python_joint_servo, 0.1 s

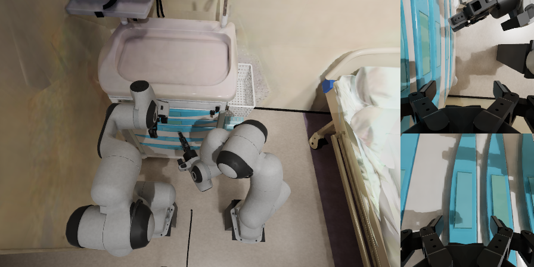R joints 43 20 16 -156 -152 88 35, 368 148 174, 86 50 7, -9 1 100, 70. L joints 1 -41 1 -153 -1 113 45, 333 258 317, 1 -3 -100, -100 -4 -1, 85. Camera -174 28 1250, 47 1 -88, 6 -100 2
right.servo_j([0.753, 0.351, 0.281, -2.715, -2.657, 1.534, 0.606])
right.gripper.move(0.070)
left.servo_j([0.014, -0.711, 0.017, -2.670, -0.017, 1.968, 0.787])
left.gripper.move(0.085)

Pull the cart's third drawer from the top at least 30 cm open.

right.servo_j([0.740, 0.390, 0.239, -2.660, -2.712, 1.550, 0.622])
